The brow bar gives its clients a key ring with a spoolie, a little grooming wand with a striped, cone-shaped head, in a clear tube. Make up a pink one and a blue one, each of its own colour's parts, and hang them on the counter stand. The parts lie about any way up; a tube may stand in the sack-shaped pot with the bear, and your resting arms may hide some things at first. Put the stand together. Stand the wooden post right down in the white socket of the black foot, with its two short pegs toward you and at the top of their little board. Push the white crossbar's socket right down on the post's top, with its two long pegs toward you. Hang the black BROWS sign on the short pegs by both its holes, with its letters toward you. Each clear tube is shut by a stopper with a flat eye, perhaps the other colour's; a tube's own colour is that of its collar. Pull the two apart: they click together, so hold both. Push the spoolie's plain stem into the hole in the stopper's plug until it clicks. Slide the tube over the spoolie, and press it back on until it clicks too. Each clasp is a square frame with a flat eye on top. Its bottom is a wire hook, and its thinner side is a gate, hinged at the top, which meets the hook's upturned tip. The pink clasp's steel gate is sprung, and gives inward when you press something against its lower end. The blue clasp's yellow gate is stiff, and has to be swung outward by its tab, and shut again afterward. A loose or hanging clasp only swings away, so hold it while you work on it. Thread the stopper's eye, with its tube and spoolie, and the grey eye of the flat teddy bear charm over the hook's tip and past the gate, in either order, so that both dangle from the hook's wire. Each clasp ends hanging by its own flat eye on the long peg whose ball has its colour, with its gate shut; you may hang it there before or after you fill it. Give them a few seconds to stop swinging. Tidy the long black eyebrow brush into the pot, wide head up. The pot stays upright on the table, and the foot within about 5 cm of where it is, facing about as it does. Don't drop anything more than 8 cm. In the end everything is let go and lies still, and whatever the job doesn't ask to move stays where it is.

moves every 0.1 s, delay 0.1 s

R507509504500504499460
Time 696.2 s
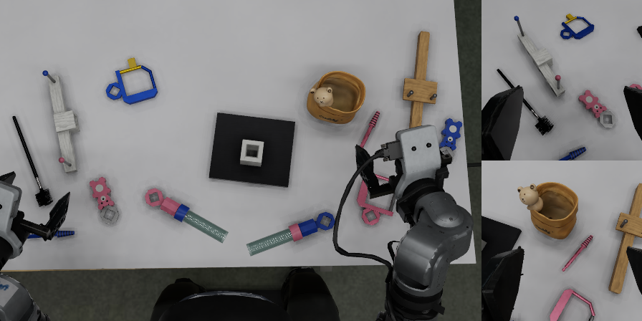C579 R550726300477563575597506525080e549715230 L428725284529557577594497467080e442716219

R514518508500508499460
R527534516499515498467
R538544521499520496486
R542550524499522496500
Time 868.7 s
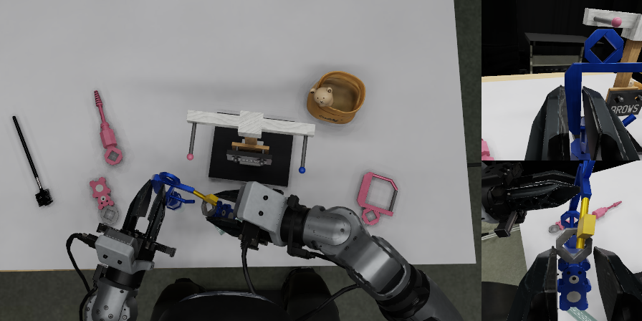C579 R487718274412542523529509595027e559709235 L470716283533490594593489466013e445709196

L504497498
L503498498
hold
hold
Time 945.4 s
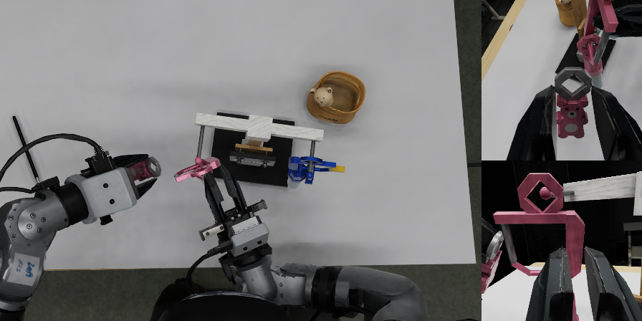C579 R488713289465470589591511540012e545712243 L468713287571554546535530411028e421695223

hold
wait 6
R499500502 L501500501
R498499503499499499490 L503500502
R497498506 L503500502
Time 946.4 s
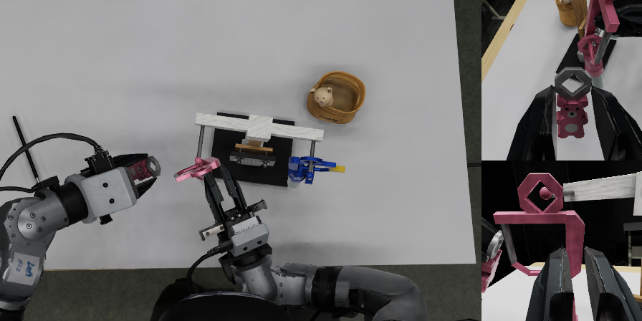C579 R488713289465470589591511540012e545712244 L468712288571554546535530411028e421695223

R497497508 L503501502
R498498506 L503501501
R498498507 L503501502
R498497509 L503501502
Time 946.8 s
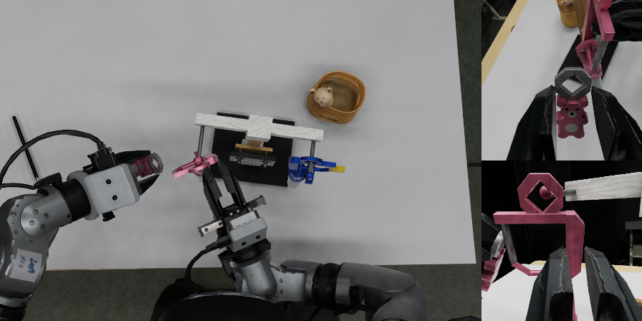C579 R487713290463472589591511541012e545711245 L469712289570554546535530411028e421695224

R499497509 L502501501
R500497509 L502502501
R500497509 L503501502
R500497508 L503501502
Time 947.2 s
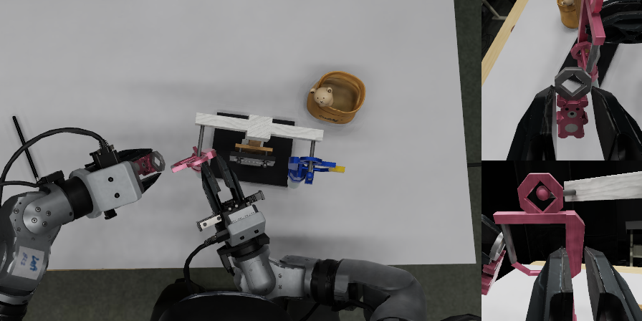C579 R487712292463472589591510541012e545711246 L470712289570554546535530411028e421695225

R501497509 L502501502
R502498510 L502501502
R502498509 L502501502
R502498509 L503501501500500499490
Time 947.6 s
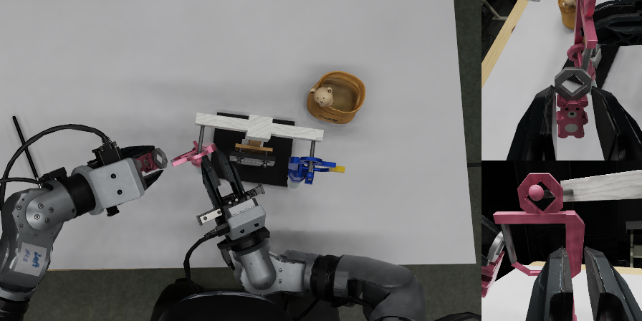C579 R487713294463472589591510541012e545710246 L470712290570554546535530411028e421695227

R502498510 L503501502
R501498509 L503500502
R501498507 L502500501
R501497505
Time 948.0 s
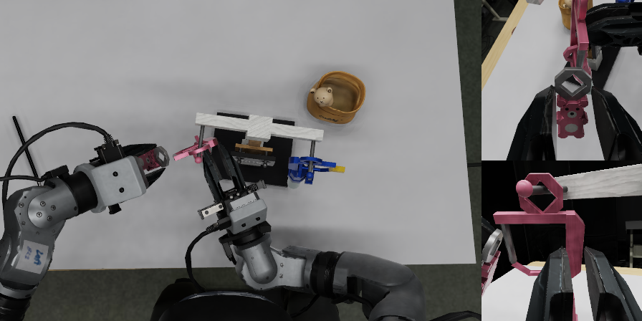C579 R487713296463472589591510541012e545710247 L471712291571554546535530411028e421696227

R501497504
R501497504
R501497504
R501497503
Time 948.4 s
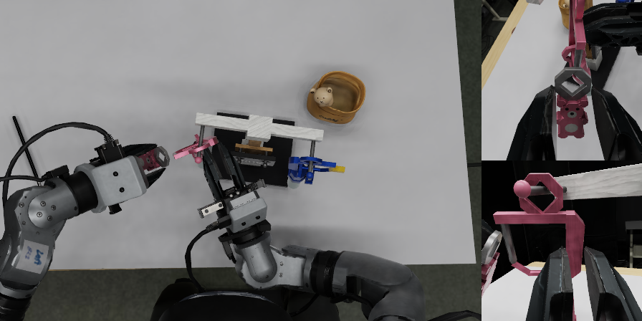C579 R488713296464472589591511540012e544710247 L471712291571554546535530411028e421696227

R500498502
hold
hold
hold
hold
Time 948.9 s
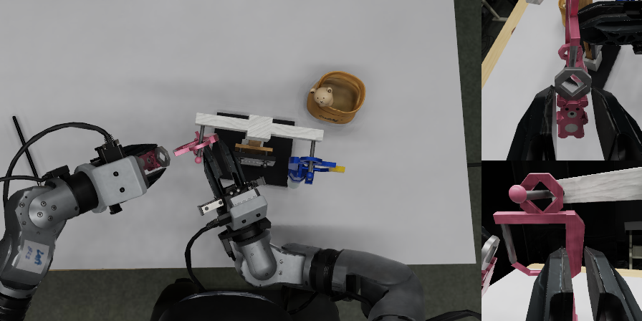C579 R488712297464471589591511540012e544710247 L471712291571554546535530411028e421696227

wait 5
L502502501
L504504503
L504504503
L503505504
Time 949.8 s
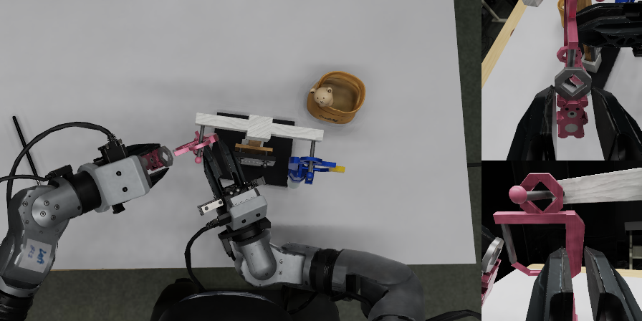C579 R488712297464471589591511540012e544710248 L473713291571553546535530411028e422696228

L504505504
L504505504
L504505503
L505505503
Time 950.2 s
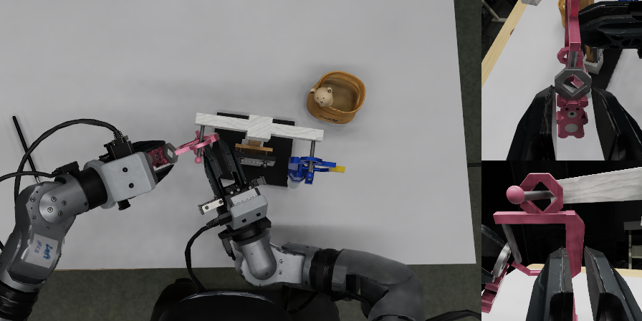C579 R488712297465471589591511540012e544710248 L474715292571553546535530411028e422697230

L505505504
L505505504500500499490
L505505504501500498490
L505504504502500497490
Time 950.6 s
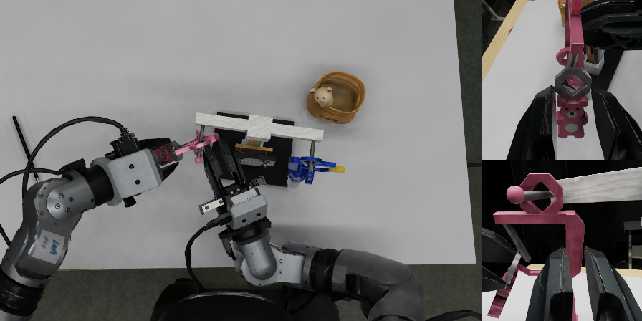C579 R488712297465471589591511540012e544710248 L475717294571553546536529411028e423699231

L506503504503502495490
L506503504504503493490
L505503503503503493490
L506502502505504491490
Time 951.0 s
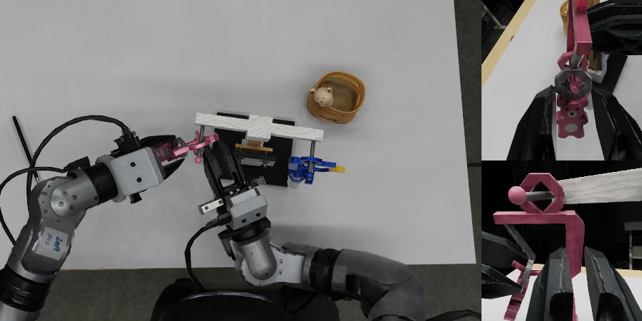C579 R488712297464471589591511540012e544710248 L477718295575546547537529412028e425702230

L506502502505505489490
L505503501504504491490
L503503501504505491490
L504504500505505489490
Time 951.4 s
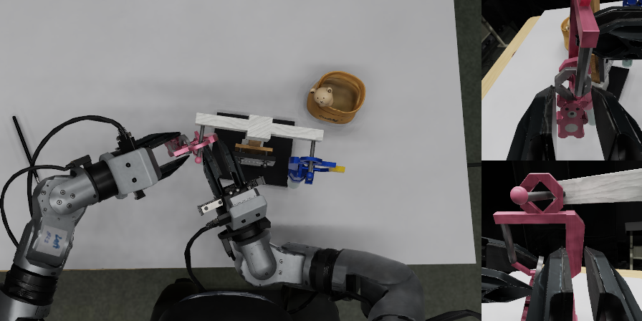C579 R487712297464471589591511541012e544710248 L479719296582535545536530412028e428705230

L502503500504504491490
L501500500503503496490
hold
L502499499
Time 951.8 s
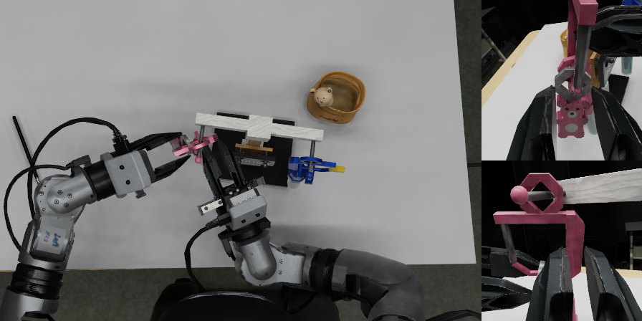C579 R487712297464471589591511541012e544710248 L479720297586527544536530411028e430707230

L502499499
L502499499
L502498499
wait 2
L500500500500500500514
L499501500500500500512
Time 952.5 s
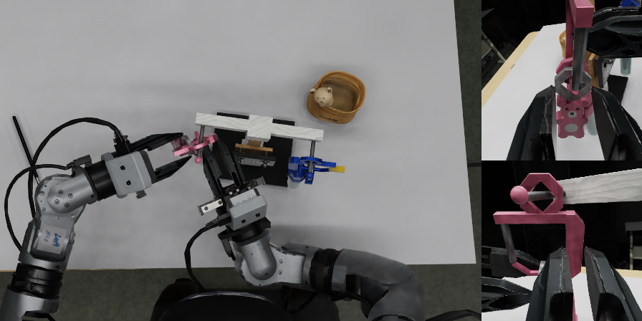C579 R487712297464471589591511541012e544710248 L479720296586527543535530411028e430707230

R500501500 L499501500500500500510
hold
L491499496
L482496491
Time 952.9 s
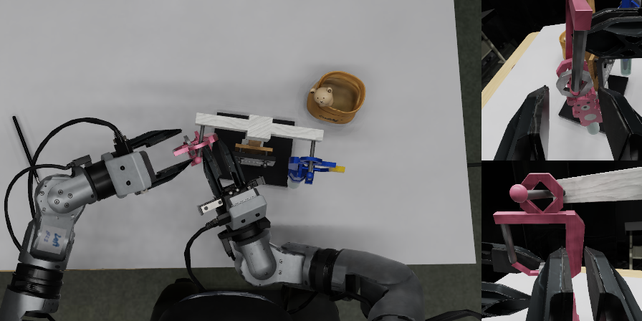C579 R487712297464471589591511540012e544710248 L479720296586527543535530411038e430707229

R500501500 L475493489
L475490488
L477495494498495500486
R500501500 L479502499494489500486
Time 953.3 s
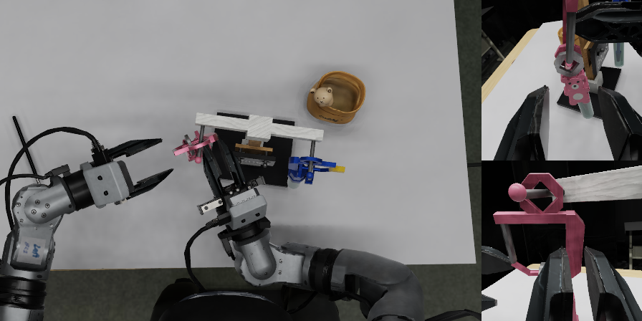C579 R488712297464471589591511540012e544710247 L470719292585529545538528412030e427704224

R500501500500500500514 L474510503488481501491
R500501500500500500513 L467516504483475501500
R499501500500500500511 L461519504481471502500
R500501500 L461520505481470501500
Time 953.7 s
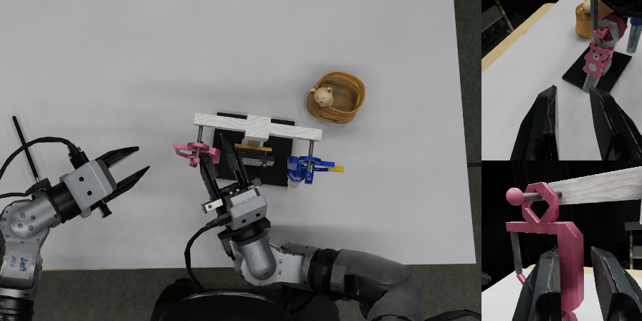C579 R487712297464471589591512540024e544710247 L459725293569540561562512422025e425702219

R502502496 L460521504480470502500e500499491
R504504492 L460522503480470502500
R505504484500496500500 L459523502479470502500
R505504478500491500500 L459524500479470502500
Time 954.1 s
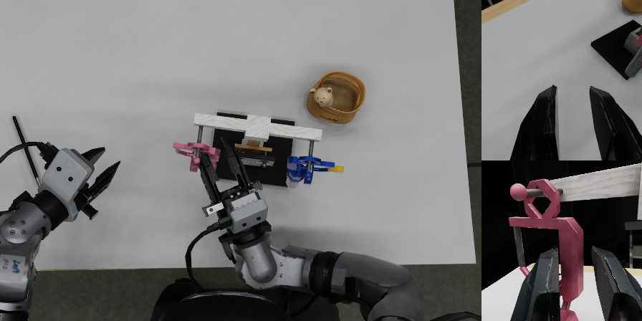C579 R488714295464471589591511541024e546710246 L448731295548554569582500443025e425702218

R503501475500484500500 L459524500478469502500
R500499474500478500500 L459524499479469502500
R499499474500476501500 L459526498478470502500
R499499475499476502500 L457528495477469502500
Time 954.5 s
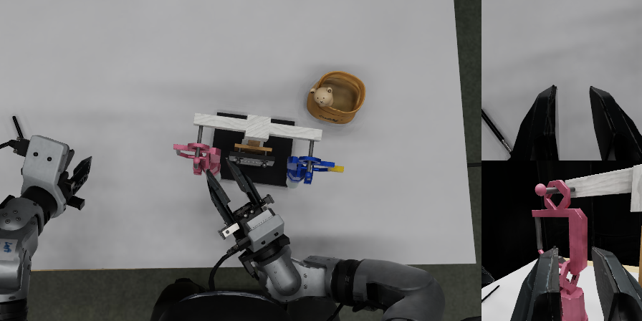C579 R490714286445471578580509560024e552708246 L435738296522571567597492476025e426703223

R499499479499480502500 L458528495477469501500
R501499485499484500500 L459529492476469501500
R500500492499491500500 L459529492476470501500
R501501497499497500500 L459529491476470502500
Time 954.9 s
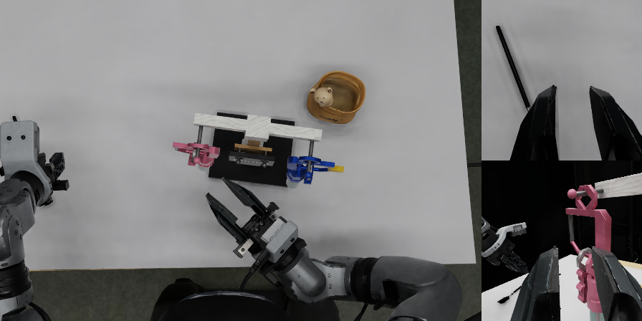C579 R489714280430471565565510575024e556705247 L423745298501585552599491513025e429705235

L464526490479474502500
L472522489482480502500
L482514489489489502500
R501501501 L491508492494495502500
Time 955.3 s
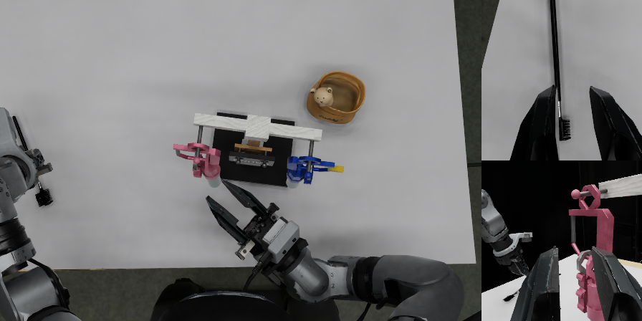C579 R489713280430470565565510575024e556705247 L413751297489594534592497539025e432703244

L496503496498499502500
L497502497
L498501498
L498501498
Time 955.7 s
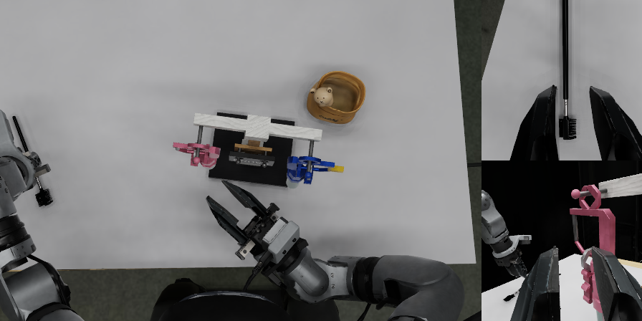C579 R489713280430471565565511575024e556705247 L413752296488594533592498540025e432703245

L498501498
L499501498
hold
hold
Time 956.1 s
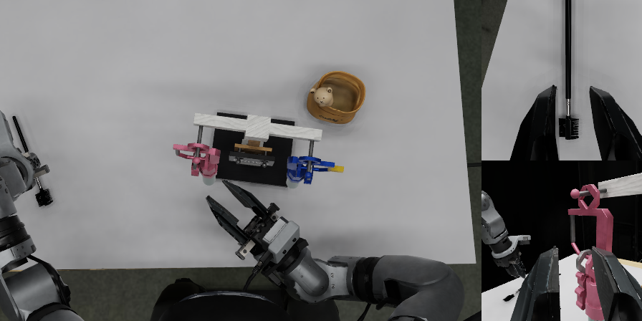C579 R489713280430471565565511575024e556705247 L413752295487594532592499540025e432703245

hold
hold
hold
hold
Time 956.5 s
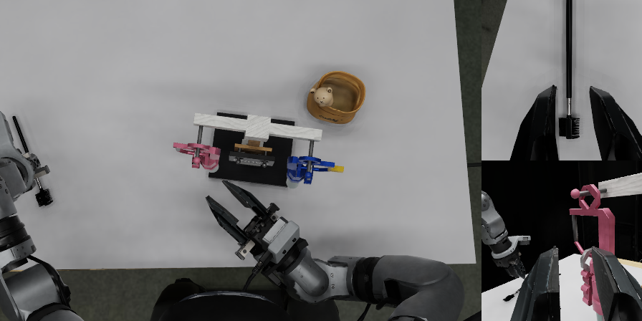C579 R489714280430471565565511575024e556705247 L413752295487594532592499540025e432703245

hold
hold
hold
hold
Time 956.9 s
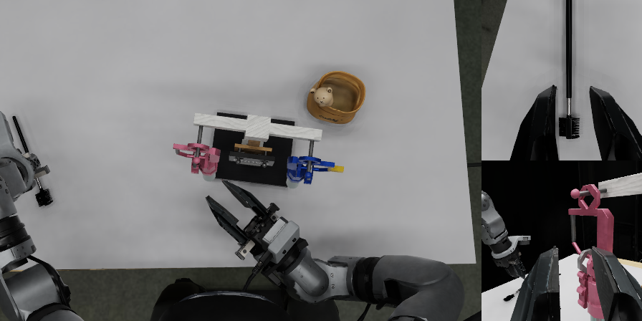C579 R489714280430471565565511575024e556705247 L413752295487594532592499540025e432703245

hold
hold
hold
hold
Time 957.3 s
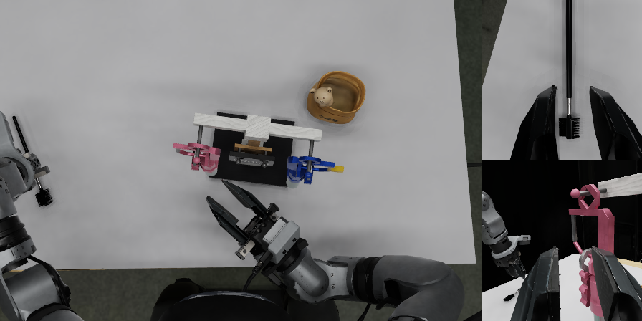C579 R489714280430471565565511575024e556705247 L413752295487594532592499540025e432703245

hold
hold
hold
hold
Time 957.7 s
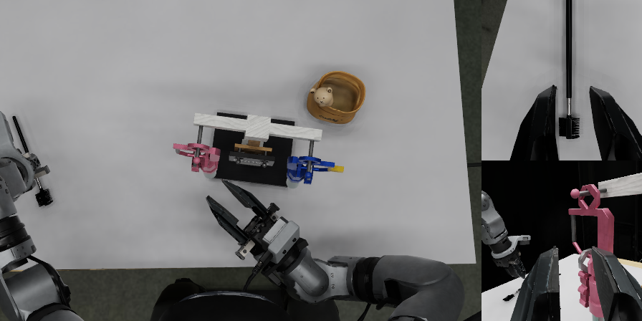C579 R489714280430471565565511575024e556705247 L413752295487594532592499540025e432703245

hold
hold
hold
hold
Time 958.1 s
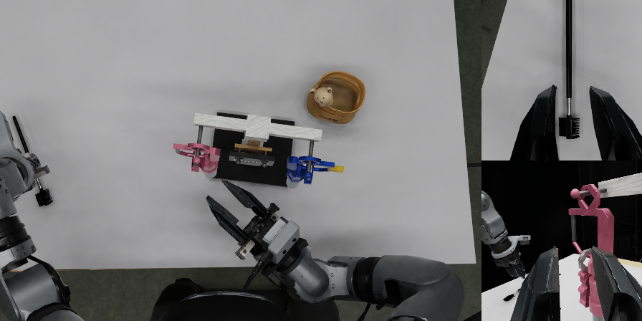C579 R489714280430471565565511575024e556705247 L413752295487594532592499540025e432703245

hold
hold
hold
hold
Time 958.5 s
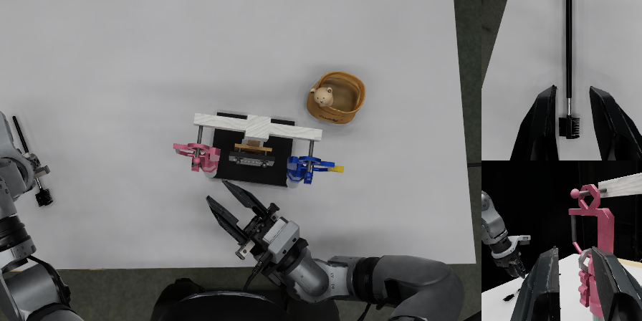C579 R489714280430471565565511575024e556705247 L413752295487594532592499540025e432703245

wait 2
L499503502
L499505503
L498507503
L498506504
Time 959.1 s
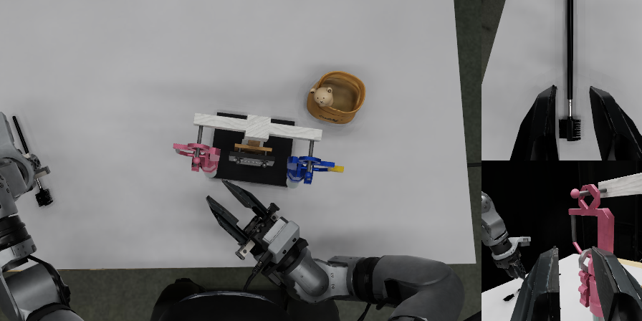C579 R489714280430471565565511575024e556705247 L412754295487594531592499540025e432703245

L498506505
L498505505
L498505505
L497506504
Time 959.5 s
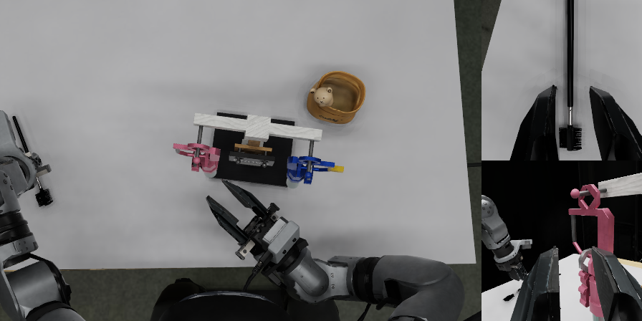C579 R489714280430471565565511575024e556705247 L412756296487594531592499540025e433703246

L498506505
L498506504
L498506504
L499505504
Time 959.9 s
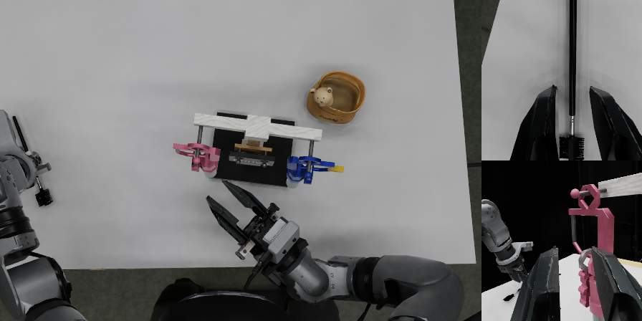C579 R489714280430471565565511575024e556705247 L411759297487594531592500540025e433702247

L500505503
L500505503
L501506503
L502507502
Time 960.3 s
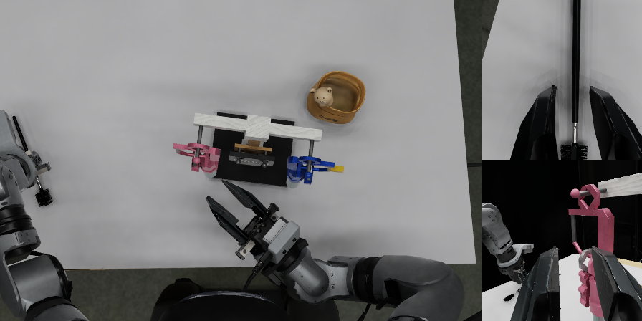C579 R489714280430471565565511575024e556705247 L410760298486594531592500540025e433702248

L502506502
L500500500
L500500500
hold
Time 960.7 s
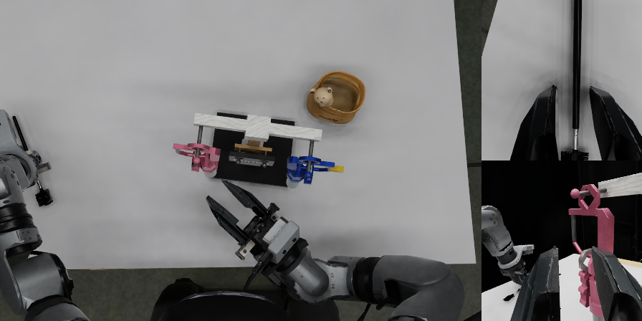C579 R489714280430471565565511575024e556705247 L410761298486594532592500540025e433701249

hold
L500500500500500500476
L500500500500500500476
L501500500500500500488
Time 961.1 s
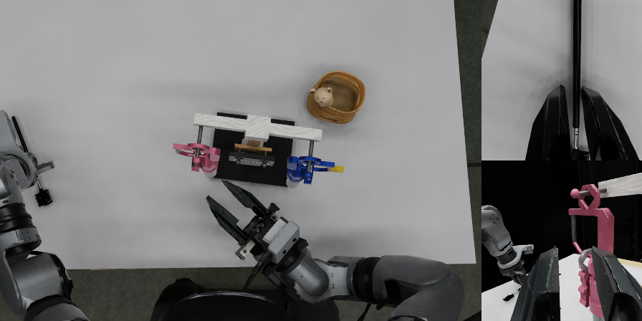C579 R489714280430471565565511575024e556705247 L410761298486594532592500540005e433701249

hold
hold
hold
hold
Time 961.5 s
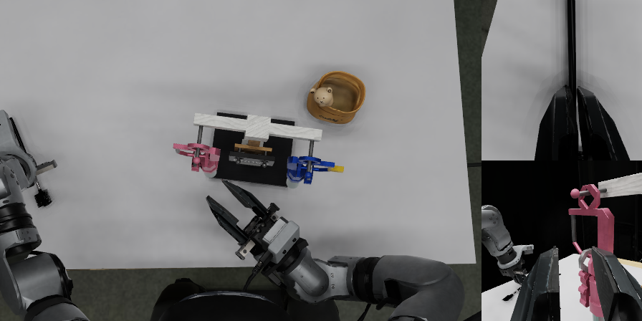C579 R489714280430471565565511575024e556705247 L410761298487594532592500540005e433701249

hold
hold
hold
R499500499506499497500 L500484500
R498501497511498495500 L500468500
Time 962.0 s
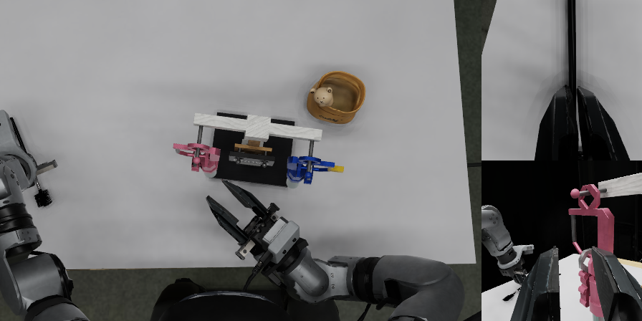C579 R489714280430471565565510575024e556705247 L410760298486594531592500540005e433702248

R496501494522496490500 L510467497503502494496
R495501493529495487500 L518475493506504488496
R494501492533495485500 L534477487510507478496
R494502492534495485500 L544471485514509471496
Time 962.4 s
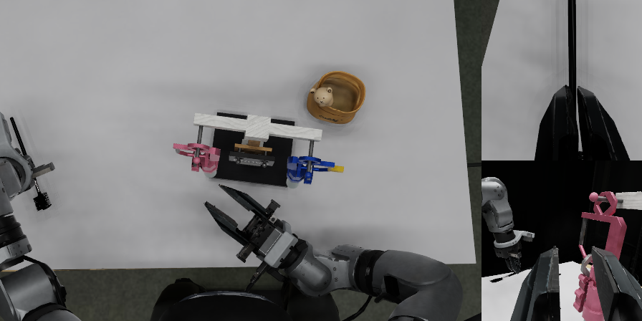C579 R488714277422464551560479577024e555705248 L416752294499594535592487536005e430703242

R493501492534495485500 L551466484516511467496
R493501493534494485500 L552464485517511466496
R494502493534495484500 L554463485518511465496
R495503494534495484500 L555463484518511465496
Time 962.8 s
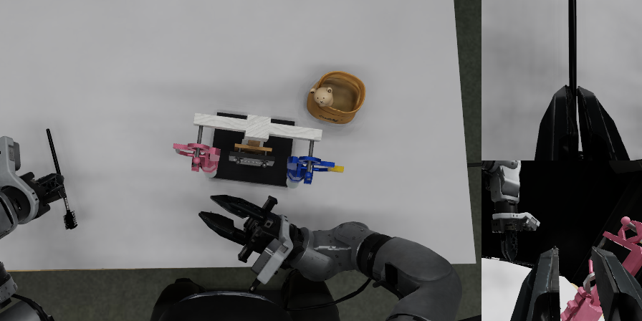C579 R485715274412464529546441566024e555703250 L433743287539579547583448520005e428705230

R494502494534495485500 L554463483518511465496
R493500494534495486500 L553463482517512465496e499499468
R494500494534495486500 L552463482517511465496e500498469
R494500494535495486500 L552463481517511464496
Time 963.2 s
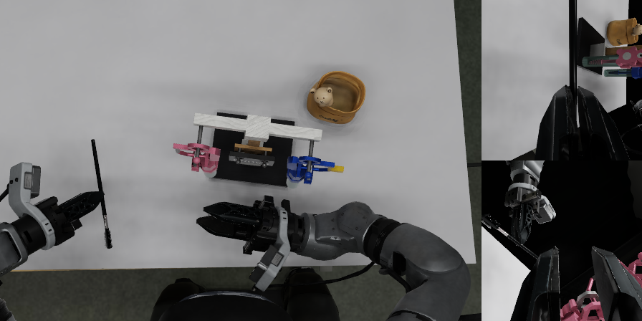C579 R484717270404474510528413539024e558700253 L451732279571548551557418499005e429707220

R493500494535495486500 L553463481517511464496
R493500495535495486500 L551465479516511465496
R493499495534495486500 L541472481513509472496
R492499495534495486500 L531479484510507478496
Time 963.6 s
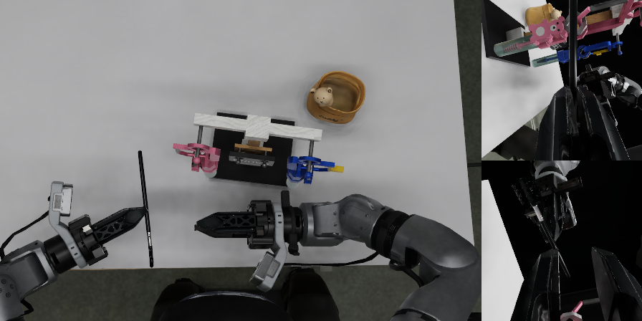C579 R482719267401491495509400503024e560695254 L469721273589505546518404477005e432709213

R493498497529496489500 L517488491506504487496
R494497499524497492500 L507494495502502493496
R497496502514499496500 L501498498
R498496504507500499500
